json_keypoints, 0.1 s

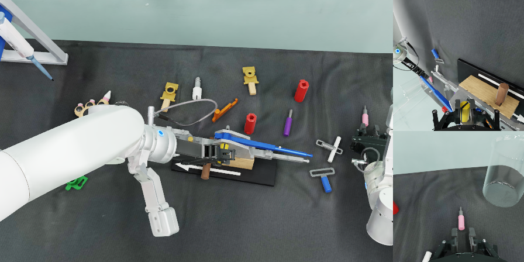R 628 -282 34, 88 -8 -46, -9 -100 1, 19. L 505 29 111, 18 -70 -69, 9 71 -69, 14. Camera 141 45 955, 45 4 -89, 8 -100 0
{"right": {"points": [522.5, -272.5, 90.0, 630.1, -262.6, 34.2, 626.6, -301.8, 34.4]}, "left": {"points": [483.2, 113.1, 194.1, 506.7, 41.8, 98.9, 503.5, 17.2, 122.9]}}

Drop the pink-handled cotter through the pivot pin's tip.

{"right": {"points": [530.2, -273.4, 87.9, 637.4, -263.1, 31.3, 633.8, -303.3, 31.6]}, "left": {"points": [483.1, 113.1, 194.0, 505.9, 36.6, 103.9, 504.1, 22.3, 117.8]}}
